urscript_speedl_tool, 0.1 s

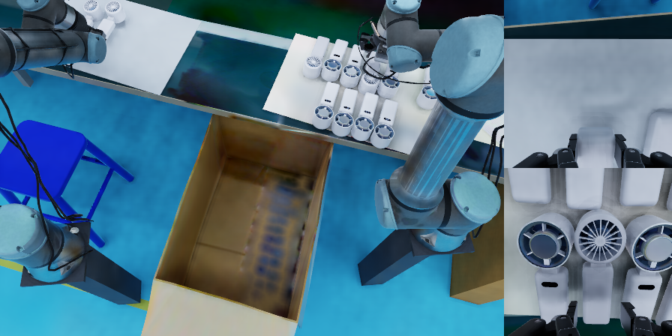R 385 985 853, 9 96 28, -95 0 32, 50. L -513 1009 948, 15 91 39, -94 0 35, 42. Camera 1061, 0 90 43, 100 1 0

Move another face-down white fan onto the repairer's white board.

speedl(in_tool([0.025, 0.002, 0.076, 0.00, 0.00, 0.00]), a=5) # right
rq_move(106) # right
speedl(in_tool([0.016, 0.002, 0.033, 0.00, 0.00, 0.00]), a=5) # left
rq_move(250) # left
